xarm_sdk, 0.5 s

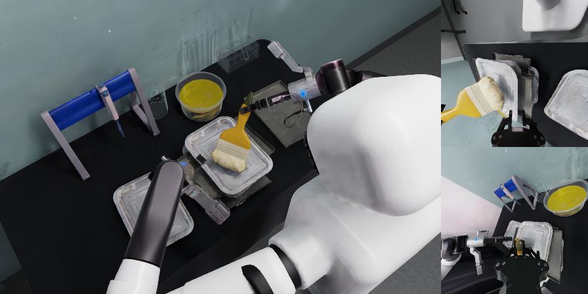R 417 -54 275, 48 73 -48, 32 -66 -68, 12. L 399 124 159, 37 -50 -79, -3 84 -54, 26. Camera -82 375 1103, 44 -31 -84, -57 -82 0
right.set_servo_cartesian([417.4, -54.4, 274.9, -125.1, -33.7, -12.1])
right.set_gripper_position(144)
left.set_servo_cartesian([399.1, 124.2, 159.4, -145.4, 17.3, -166.7])
left.set_gripper_position(322)

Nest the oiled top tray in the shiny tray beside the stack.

right.set_servo_cartesian([467.3, -86.4, 277.4, -124.5, -33.7, -24.2])
right.set_gripper_position(0)
left.set_servo_cartesian([400.3, 107.9, 140.2, -145.3, 16.8, -166.6])
left.set_gripper_position(318)
